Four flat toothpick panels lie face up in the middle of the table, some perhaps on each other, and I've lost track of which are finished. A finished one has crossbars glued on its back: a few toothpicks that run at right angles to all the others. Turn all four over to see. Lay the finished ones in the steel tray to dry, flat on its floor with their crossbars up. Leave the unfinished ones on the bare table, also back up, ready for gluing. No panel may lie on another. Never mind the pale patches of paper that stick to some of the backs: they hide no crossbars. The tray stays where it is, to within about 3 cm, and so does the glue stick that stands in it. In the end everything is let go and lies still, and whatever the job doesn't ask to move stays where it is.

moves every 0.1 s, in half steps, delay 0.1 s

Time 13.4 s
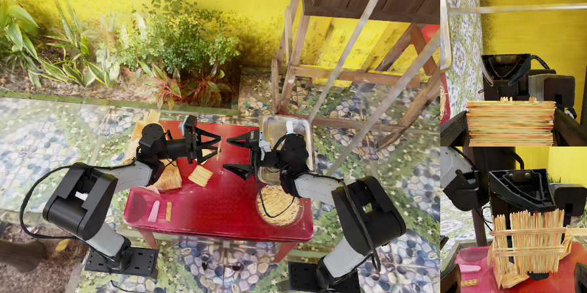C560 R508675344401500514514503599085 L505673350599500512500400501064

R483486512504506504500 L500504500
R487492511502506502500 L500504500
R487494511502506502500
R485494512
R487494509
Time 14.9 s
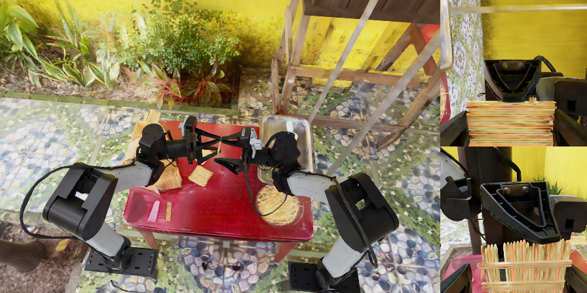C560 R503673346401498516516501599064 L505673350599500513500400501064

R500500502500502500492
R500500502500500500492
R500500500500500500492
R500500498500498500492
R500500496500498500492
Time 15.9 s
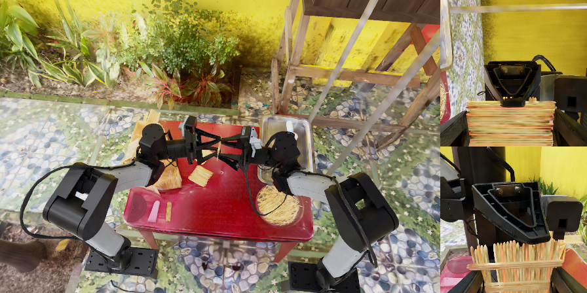C560 R503673347402498519519501598049 L505673350599500512500400501064

R499500494
R499500494
R499500494
R500500496
R498500496
R498500496
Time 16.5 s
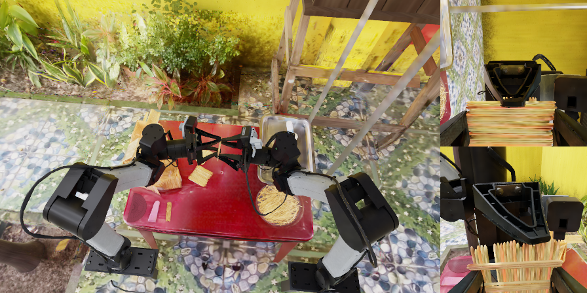C560 R503673347402498518518501598049 L505673350599500512500400502064

R498498496
R498498496
R498500496
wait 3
L500500500500500500535
L500500500500500500535
R500498504 L500498500502500500520
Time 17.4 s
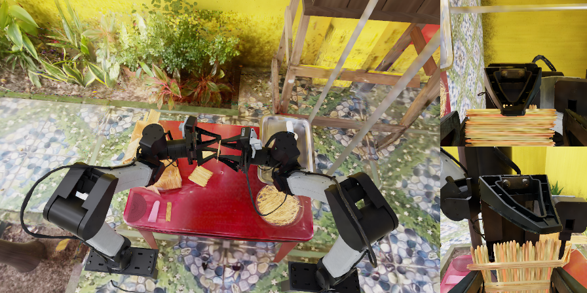C560 R502673344401498512512501599049 L505674351599500513500400502097

R508498519500510500500
R508498521500512500500 L500498496
R508498519500512500500 L500498496
R524502516500510496500 L485502496503504506500
R539506510499506490500 L473504493503506510500
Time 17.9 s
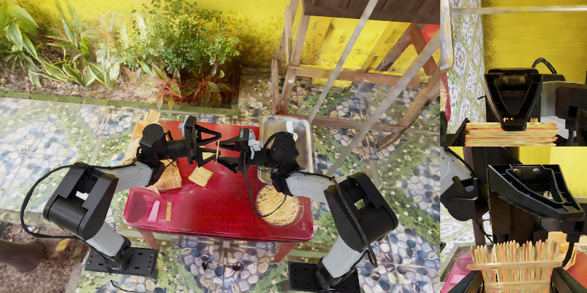C560 R502673345401498514514501599049 L505674351599501513501400502098

R555516508497504476500 L465512494506510523500
R560520498496500464500 L467510489512514533500
R559532492495494448500 L478512486517522546500
R560544494491492437500 L484524484516528559500
R563562491484490425500 L484544478513532569500
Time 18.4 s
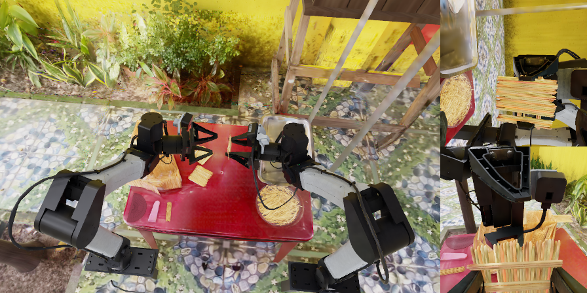C560 R513674351404518520520497598049 L501676353597521509521402495098

R571582483477492418500 L477564472510532575500
R576592476475492412500 L475580470507532584500
R582598475472492408500 L470586467505530586500
R590610472470494409500 L470584459503532586500
R597612468468494409500 L464574464507530584500
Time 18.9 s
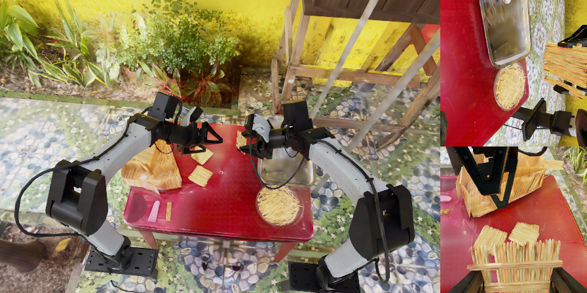C560 R523682356422560518518493598049 L500685353579561499560422481098

R606606471470494411500 L461572474509530584500
R613594480473494412500 L458576480511528583500
R621592485475494414500 L456584487511526583500
R627592487475496414500 L453588491511526583500
R621590485475496420500 L451588497512524579500
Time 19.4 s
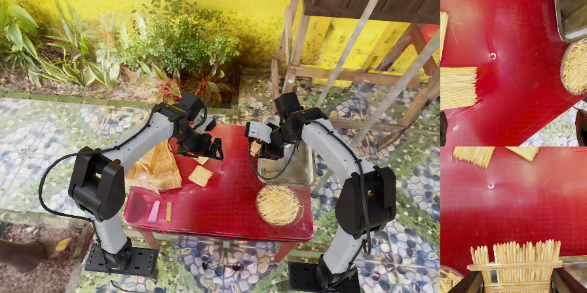C560 R540699358463592511516495599049 L497701351540591494584461463098

R613584486476496426500 L452584501512522573500
R593576486480494442500 L456576503510518561500
R577570484483494454500 L462568506509516551500
R552560480487494469500 L473554507508510535500
R534554478488496481500 L479544506506508523500
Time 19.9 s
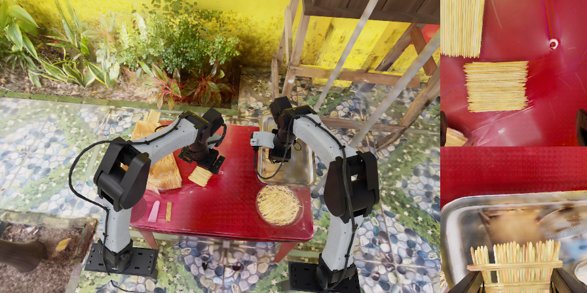C560 R554713361496600505514496599049 L492717351505600497587494452098

R522548476489496489500 L486532503503504514500
R513542474487496493500 L488526497501504510500
R511532475487496495500 L489520493499502506500
R509524475488496497500 L489514489497502506500
R509520473488496497500 L491510489495502507500
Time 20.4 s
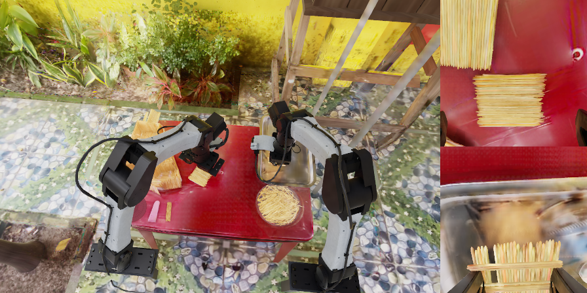C560 R556717361499600506514494599049 L491721352502600500587498451098

R509520471486496497500 L491506489495502507500
R509520469486496497500 L491506489495502507500
R509518469486496497500 L491506489495502507500
R509516471486496497500 L493506491496502504500
R506510477488498499500 L495504490
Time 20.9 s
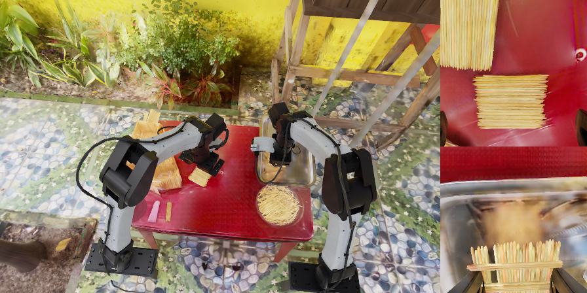C560 R556719360500600503513497599049 L491722352501600500587499451098

R504504483492500499500 L495500492
R501502490 L495500492
R497500494 L495500494
R498500496 L498500496
hold
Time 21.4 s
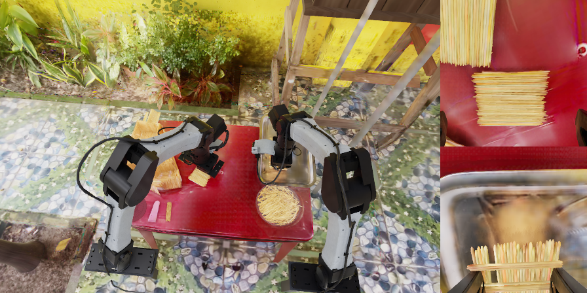C560 R557719358501600500512500599049 L490722351500600499587499450098

hold
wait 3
L500512502500500500495
L500524502500500500495
R498514502 L500534502
R498528502 L503540506
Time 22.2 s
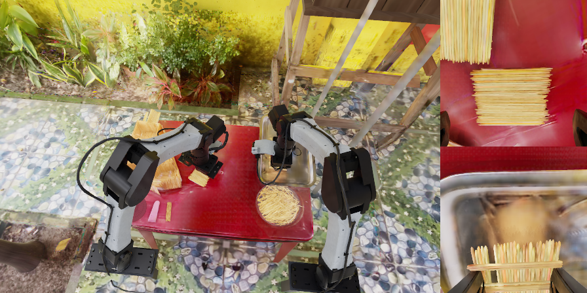C560 R557720357501600499512501599049 L489724350499600498587500450093

R498526504 L505532508
R499528508 L507528509
R497526512 L507524509
R497524512506500501500 L505524510
R495518513 L505522508
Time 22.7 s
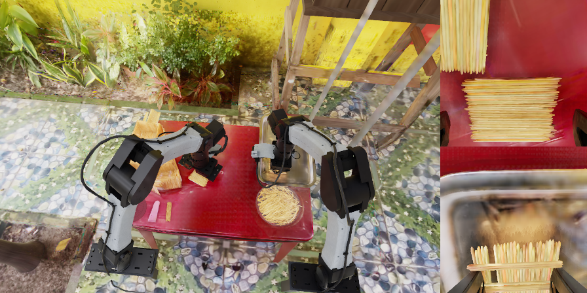C560 R557725356501600497512502599049 L489729350499600498587500450093

R497516512 L505520508
R497516514 L505518508
R497520512 L505520508
R497518510 L503520506
R497516510 L500522504
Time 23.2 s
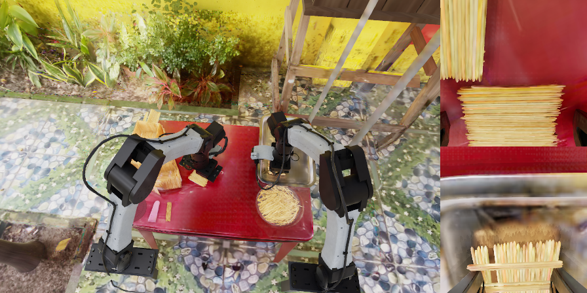C560 R557728356501600498512502599049 L489730351499600498587500450093

R497516510 L500524504
R497516510 L500524504500500500495
R499514510 L500524504500500500495
R499514508 L500524502500500500492
R499514508 L500524502500500500492
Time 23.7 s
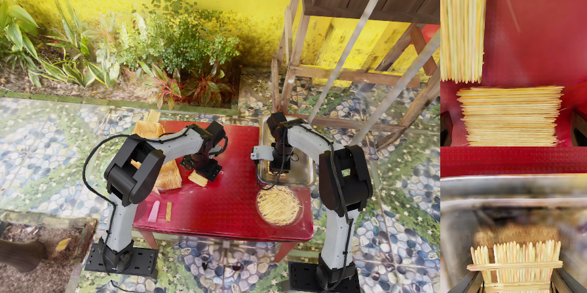C560 R557728356501600498512502599049 L490730351500600499586499450085

R499514508 L500524502498500502492
R499514508 L498524500498500502492
R499514508 L498522500498500502492
R497514508 L498522500498500502492
R499514508 L498524498498500502492
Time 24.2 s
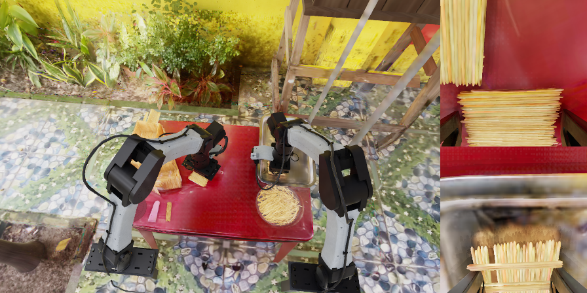C560 R557728356501600498512502599049 L490730351500600499586499449072

R499514508 L496522498496500502492
R499514508 L496522498496500502492
R499516508 L496522498496500502495
R499514508 L498520496496500502495
R499514508 L498522496496500502506
